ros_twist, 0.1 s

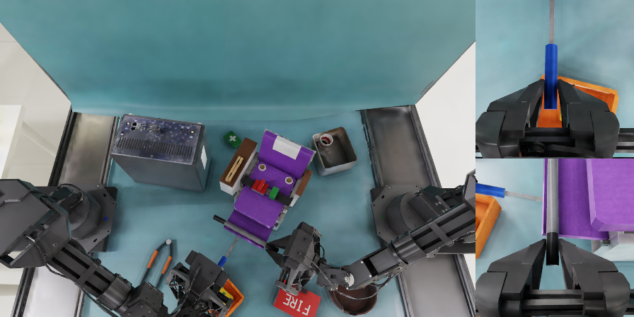R -92 -70 114, 35 67 -65, 89 -46 0, 12. L -150 77 83, 49 -33 -81, -53 -85 2, 14. Camera -189 14 860, 42 1 -91, 1 -100 0

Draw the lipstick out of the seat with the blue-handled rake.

right_twist: {linear: {x: 0.000, y: 0.000, z: 0.000}, angular: {x: 0.00, y: 0.00, z: 0.00}}
right_gripper: {position: 0.006}
left_twist: {linear: {x: -0.091, y: 0.084, z: 0.026}, angular: {x: 0.08, y: 0.16, z: -0.13}}
left_gripper: {position: 0.000}
